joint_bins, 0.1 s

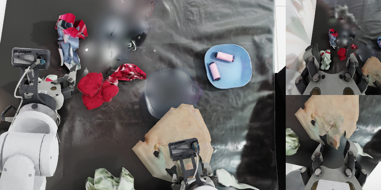R joints -81 -50 43 -127 -70 42 74, 285 -126 38, 39 10 -91, 26 -96 0, 70. L joints 81 -87 -80 -123 93 11 -65, 490 202 219, 84 2 -55, 2 -100 0, 83. Camera 224 -12 1129, 23 1 -97, 6 -100 0

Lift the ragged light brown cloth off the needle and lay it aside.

129 126 128 133 129 126 129 143 128 128 128 128 128 128 128 178
